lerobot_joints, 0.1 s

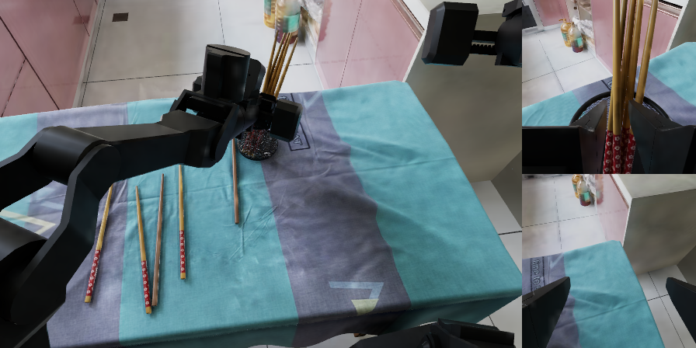R joints -20 69 75 -45 0 -1, 329 -350 288, 72 -26 -64, -33 -94 2, 86. L joints -34 117 75 14 0 0, 475 -90 111, 72 -49 -48, -56 -83 0, 19. Camera 14 8 550, 56 -13 -82, -20 -98 1
{"right_j1.pos": -19.9, "right_j2.pos": 69.4, "right_j3.pos": 74.9, "right_j4.pos": -45.4, "right_j5.pos": 0.0, "right_j6.pos": -1.2, "right_grip.pos": 100, "left_j1.pos": -33.9, "left_j2.pos": 117.2, "left_j3.pos": 74.9, "left_j4.pos": 13.5, "left_j5.pos": 0.3, "left_j6.pos": 0.3, "left_grip.pos": 22}

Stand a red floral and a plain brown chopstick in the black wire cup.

{"right_j1.pos": -19.9, "right_j2.pos": 69.4, "right_j3.pos": 74.9, "right_j4.pos": -45.4, "right_j5.pos": 0.0, "right_j6.pos": -1.2, "right_grip.pos": 100, "left_j1.pos": -33.6, "left_j2.pos": 112.9, "left_j3.pos": 71.2, "left_j4.pos": 12.1, "left_j5.pos": -0.4, "left_j6.pos": 0.1, "left_grip.pos": 23}
